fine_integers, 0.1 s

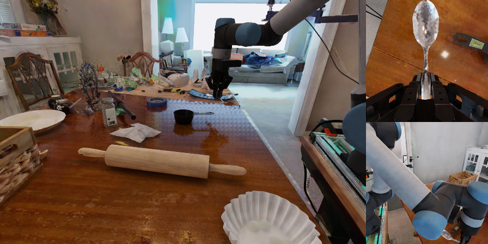R 471 -326 98, 0 0 -100, 81 59 0, 13. Camera 438 539 329, 20 -89 -40, -97 -23 3
47136,-32640,9757,14214,27971,-32,1258

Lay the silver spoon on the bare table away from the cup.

46878,-35260,4562,14235,27947,-21,0
